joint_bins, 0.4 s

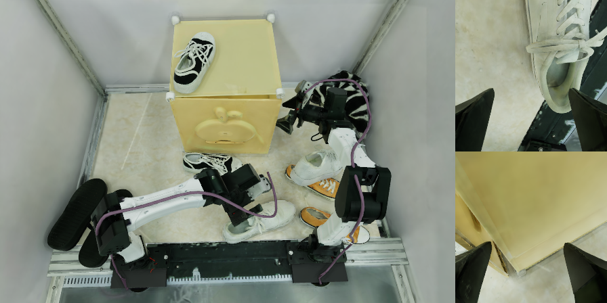R joints -5 98 71 -2 -62 -25, 445 -202 226, 49 84 -22, 86 -51 -2, 86. L joints -67 96 80 -51 5 0, 133 -32 143, 10 -40 -91, -92 -37 6, 85. Camera -113 4 996, 47 -1 -88, -3 -100 0

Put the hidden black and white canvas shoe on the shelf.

128 128 128 128 128 128 255 180 100 99 142 177 179 255
